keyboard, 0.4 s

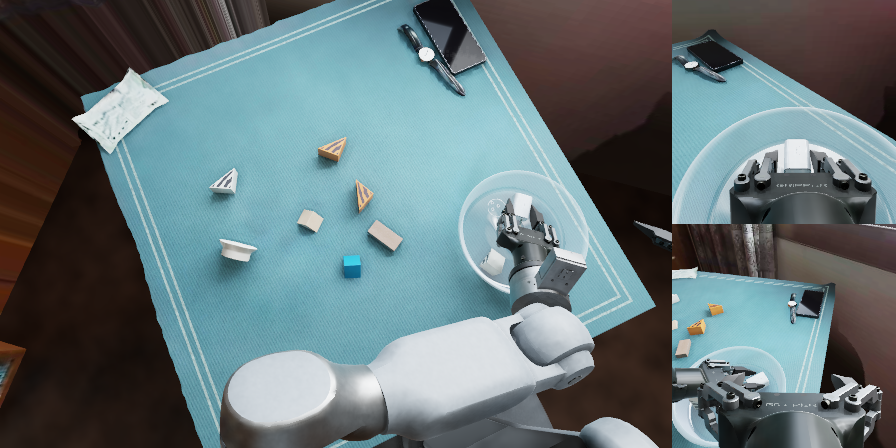R 456 580 173, -54 58 61, 77 4 64, 102. L 333 739 208, 22 58 78, 96 1 -27, 40. Camera 764, 0 97 23, 100 -1 0

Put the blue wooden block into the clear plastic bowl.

L> a32 r44 s17 k1 q1 x1
